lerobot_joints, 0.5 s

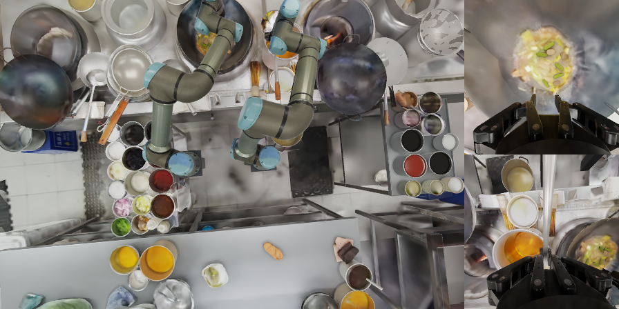R joints 70 -77 95 -117 -89 -15, 614 -306 262, 14 -3 -99, 8 100 -1, 11. L joints 64 -44 62 -124 -94 31, 807 -38 157, 20 -16 -97, 83 56 8, 47. Camera -14 -1 1349, 4 -3 -100, -8 -100 3
{"right_j1.pos": 70.2, "right_j2.pos": -77.0, "right_j3.pos": 95.4, "right_j4.pos": -116.9, "right_j5.pos": -89.0, "right_j6.pos": -14.5, "right_grip.pos": 12, "left_j1.pos": 63.9, "left_j2.pos": -43.6, "left_j3.pos": 62.5, "left_j4.pos": -123.6, "left_j5.pos": -93.7, "left_j6.pos": 30.8, "left_grip.pos": 53}

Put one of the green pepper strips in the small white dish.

{"right_j1.pos": 70.2, "right_j2.pos": -77.0, "right_j3.pos": 95.4, "right_j4.pos": -117.0, "right_j5.pos": -89.0, "right_j6.pos": -14.5, "right_grip.pos": 0, "left_j1.pos": 64.7, "left_j2.pos": -39.8, "left_j3.pos": 58.3, "left_j4.pos": -120.1, "left_j5.pos": -95.3, "left_j6.pos": 50.7, "left_grip.pos": 53}
